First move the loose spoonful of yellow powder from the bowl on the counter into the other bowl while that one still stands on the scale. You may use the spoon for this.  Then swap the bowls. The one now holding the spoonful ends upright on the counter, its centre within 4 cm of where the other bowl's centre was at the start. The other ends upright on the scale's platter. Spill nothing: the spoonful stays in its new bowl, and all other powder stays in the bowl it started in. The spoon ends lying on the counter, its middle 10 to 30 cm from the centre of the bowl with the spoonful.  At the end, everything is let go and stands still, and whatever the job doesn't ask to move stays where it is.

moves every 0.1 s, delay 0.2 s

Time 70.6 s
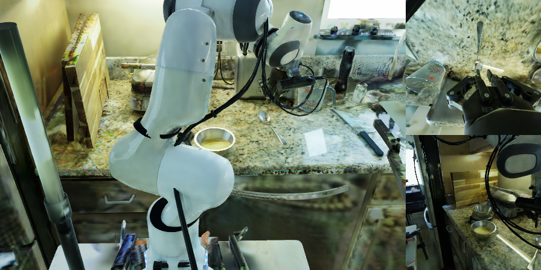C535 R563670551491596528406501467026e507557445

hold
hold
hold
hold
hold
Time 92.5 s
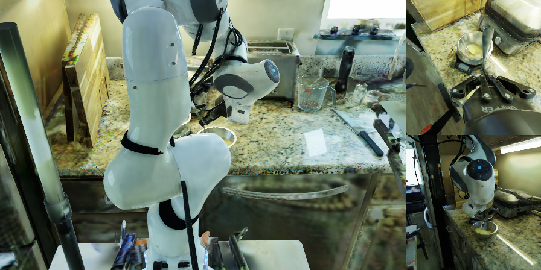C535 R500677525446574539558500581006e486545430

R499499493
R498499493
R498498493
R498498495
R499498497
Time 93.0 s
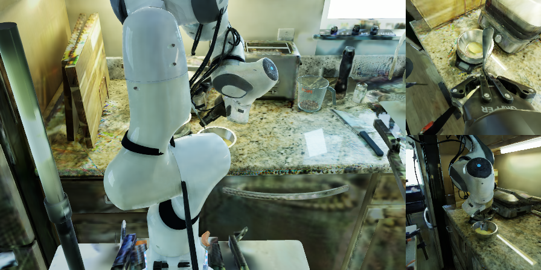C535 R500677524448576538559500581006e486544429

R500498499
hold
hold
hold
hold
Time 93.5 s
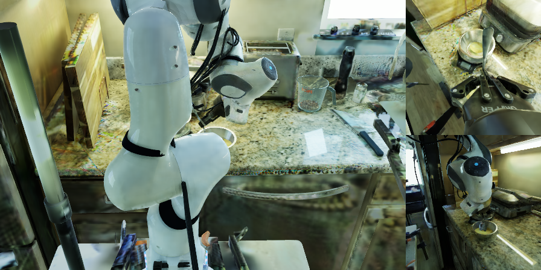C535 R500676523448576538559500581006e487543428

R501501501499500499494
R502503501498500497494
R504503500498500496494
R504503500498500496494
R505503499498500496494
R505503499497500496494
R505503498497500496494
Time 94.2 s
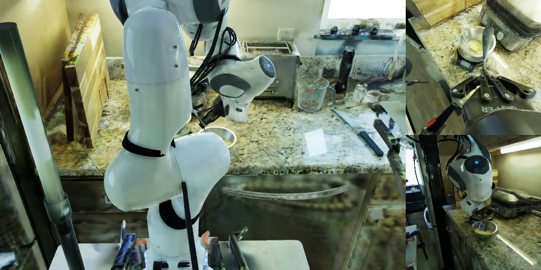C535 R500677522450578537559500581006e486543427

R505503498497500496494
R506502498497500497494
R506502498498501497494
R507501497498501497494
R507500497
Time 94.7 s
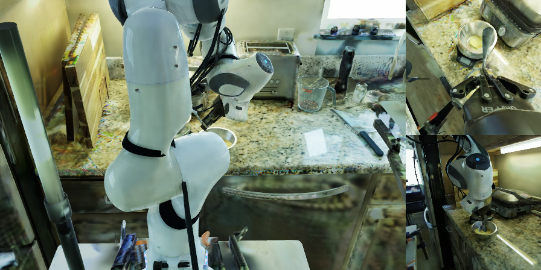C535 R502678521454582533559501581006e486543427

R505499497
R504499497499500498494
R502499498498500497494
R500498499498500496494
R498498500497500495494
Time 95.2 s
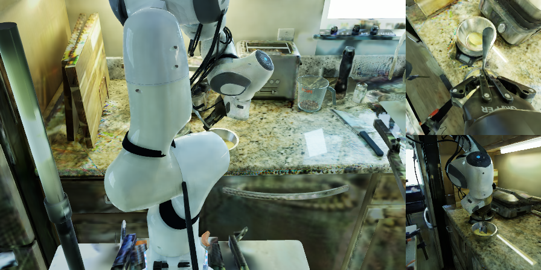C535 R504678521456584532559501581006e486543427

R496498501496500494494
R495499502495500493494
R493500503494500491494
R492499505493500490494
R491499506492500489494
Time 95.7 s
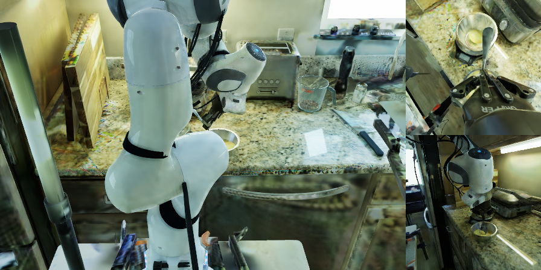C535 R503678521463589527559500581006e486543425

R491496507492501489494
R492493508492501489494
R492490510493501490494
R492487510493501490494
R491485511493500491494
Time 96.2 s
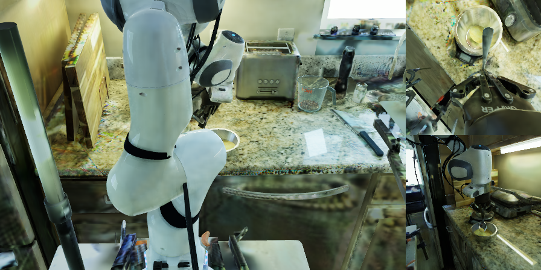C535 R499677523478596516559500581006e484542424

R489485511493500492494
R492489507495500495494
R496493503496500498494
R500497500497500500494
R502499498497500501494
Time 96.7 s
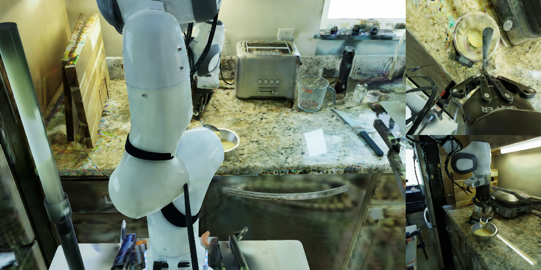C535 R496673527488599512559498581006e482542424

R501499498
hold
hold
hold
hold
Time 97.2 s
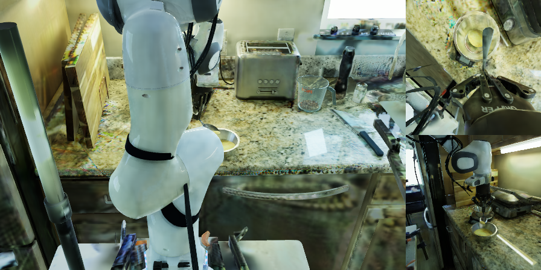C535 R496672526487599510560500580006e482542424

R502501500
R502502500
R502502500
R502502500
R493492504500498499494
R483481508500496499494
R470476514500494500494
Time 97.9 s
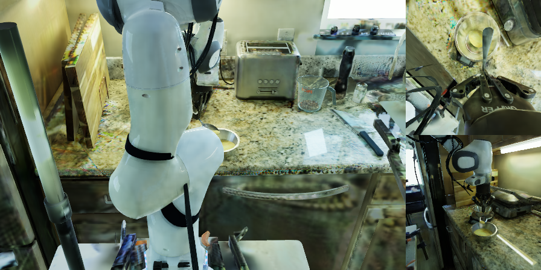C535 R495672526487599509559501581006e482542424

R457475517501492501494
R459480514501493502494
R458488513501493501494
R457493514500492501494
R460497514500493501494
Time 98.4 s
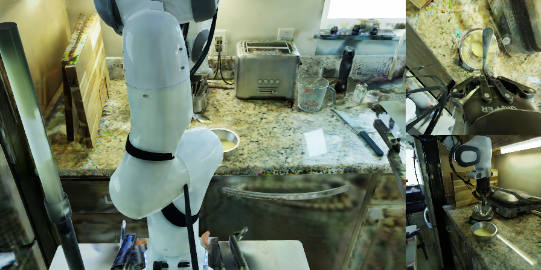C535 R486665531487599508552500585006e481542424

R457500517500492501494
R455502519501492501494
R458503518501491501494
R456503520501491502494
R455504521501490502494
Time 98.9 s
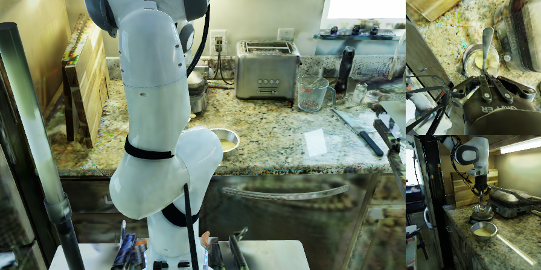C535 R472663536486599507544500590006e476543426

R460503519501491502494
R467507516503492508494
R474510513505492514494
R488512508507494520494
R501513505509497524494
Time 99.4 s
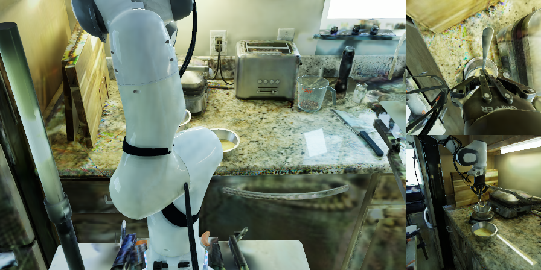C535 R458664542481598507535501594006e470546431

R510509501511499526494
R513507497511500526494
R513501493511499526494
R510496492511499526494
R509491492511500527494
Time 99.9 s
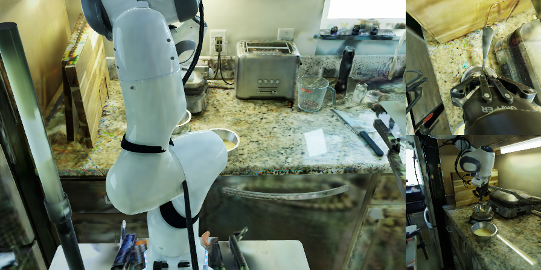C535 R459668543452587515532502595006e473548435

R509489492511500527494
R509489493510500527494
R509490494510501526494
R506496496508501518494
R502502498505501510494
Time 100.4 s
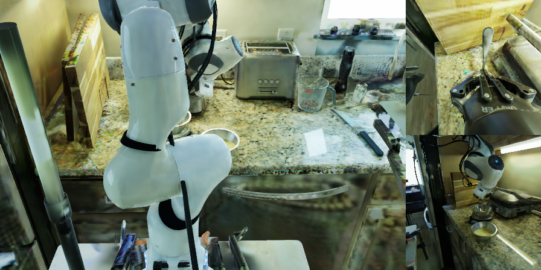C535 R463664541425563523531502595006e480548437

R497504499502501504494
R494504499
R495503500
R497503500
R500504500
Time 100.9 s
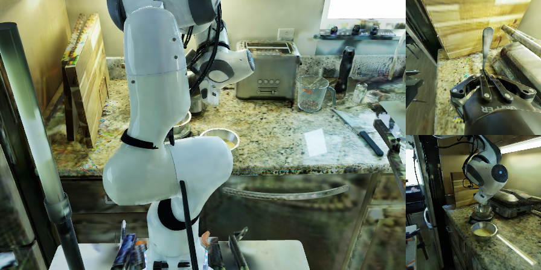C535 R464662540419552525530501595006e482550440

R501504499
R502504499
R502502499
hold
hold
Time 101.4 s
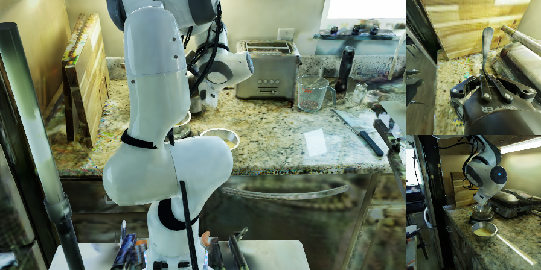C535 R464663540418551526531501595006e482550440

hold
hold
hold
hold
R496485501500500498494
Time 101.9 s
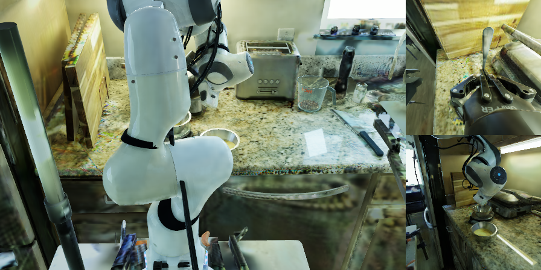C535 R464664541419552526531501595006e482550439

R493472502499500496494
R492456503497499489494
R491444502493499483494
R506453502492496479494
R521467503492494478494
R538489503493493479494
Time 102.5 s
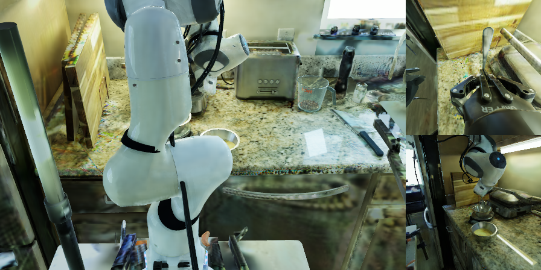C535 R463652542426563523529499596006e483546433

R548507504493493479494
R544515504493493482494
R545519506493493482494
R546520507492492482494
R542518507493493483494
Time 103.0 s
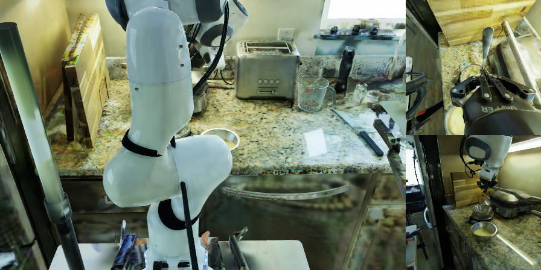C535 R475649542440579516521496598006e485544429

R544517507493492483494
R546516506493492482494
R543514505493492483494
R545515505494492483494
R548515505494491482494
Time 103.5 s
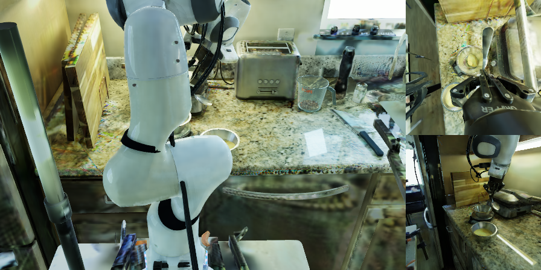C535 R490655544456590508511496599006e484547434

R544514505495491483494
R547515506496490482494
R549515507497490481494
R546514508498491482494
R548514508499490481494
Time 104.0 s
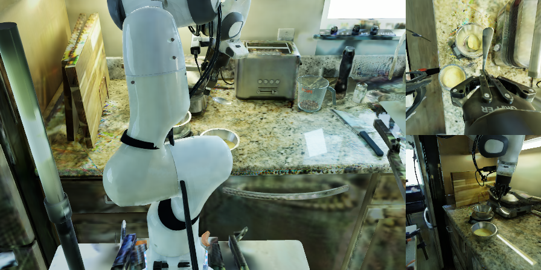C535 R505659545474596502501498600006e482550440

R550514508499490481494
R547513507499490482494
R548513507499490481494
R550513508500490480494
R546511507500491482494
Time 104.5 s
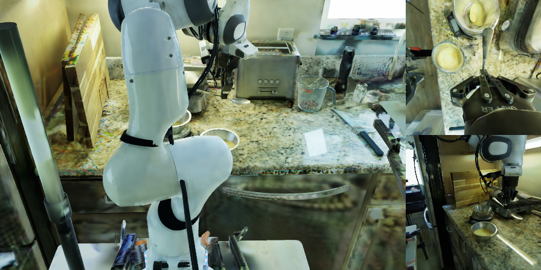C535 R521664547493600501491498600006e481552444

R546515506500490482494
R546518505500490482494
R544519504500490482494
R540527503500491484494
R536533503500492485494
